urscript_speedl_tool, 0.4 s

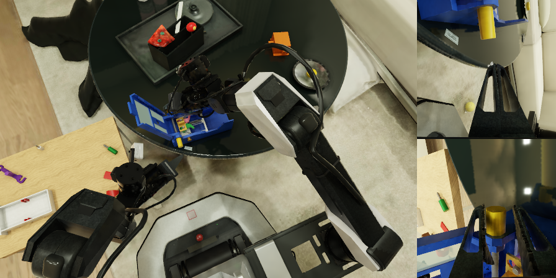R -115 683 341, -73 68 8, 68 70 23, 25. L -75 676 189, 63 36 69, 47 -88 3, 0. Camera 742, 0 94 34, 100 0 0

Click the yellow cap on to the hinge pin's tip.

speedl(in_tool([-0.003, 0.002, -0.042, 0.00, 0.00, 0.00]), a=5) # right
rq_move(194) # right
speedl(in_tool([0.000, -0.002, 0.003, 0.00, 0.00, 0.00]), a=5) # left
rq_move(255) # left
